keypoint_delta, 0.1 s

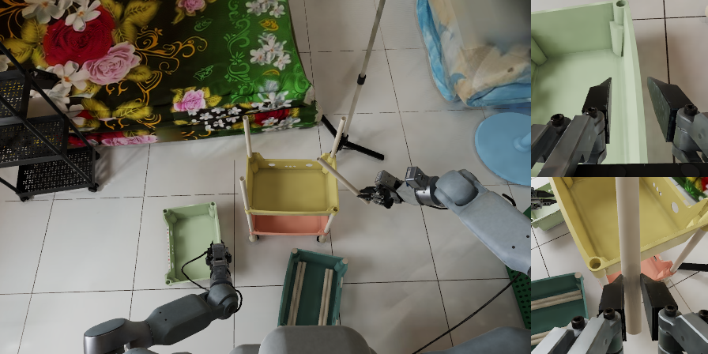R 272 1067 436, -62 74 27, 39 -1 92, 14. L -214 1386 374, -19 58 79, 98 12 14, 29. Camera 1532, -2 91 42, 100 2 0

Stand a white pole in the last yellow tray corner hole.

R489501500506501512494501485 L500499501516502502484498498
